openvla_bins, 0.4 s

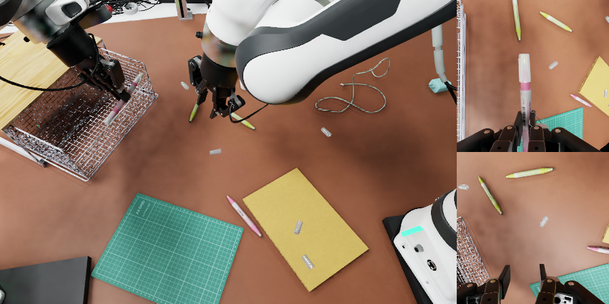R -44 -98 633, -25 43 87, 67 72 -16, 40. L -242 -127 668, 46 59 66, 81 2 -58, 12. Camera 716, -3 -53 -85

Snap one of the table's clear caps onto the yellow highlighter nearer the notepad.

163 125 148 117 153 157 116 86 128 141 144 99 151 1
